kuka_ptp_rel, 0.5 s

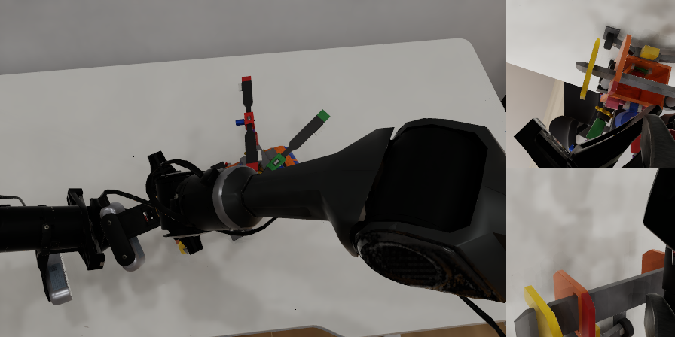R joints 58 141 -93 -45 27 -16, 336 112 107, 46 19 -87, 81 30 50, 13. L joints 8 134 -46 -92 59 -23, 305 165 114, 19 -84 -50, 89 36 -28, 11. Camera 19 24 718, 51 -6 -86, -11 -99 0

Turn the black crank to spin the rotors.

R: PTP_REL {A1 -0.01, A2 -0.05, A3 0.03, A4 -0.07, A5 0.21, A6 0.18}
R: GRIP(3.3)
L: PTP_REL {A1 0.22, A2 0.04, A3 -1.76, A4 1.28, A5 0.04, A6 -1.98}
L: GRIP(2.8)
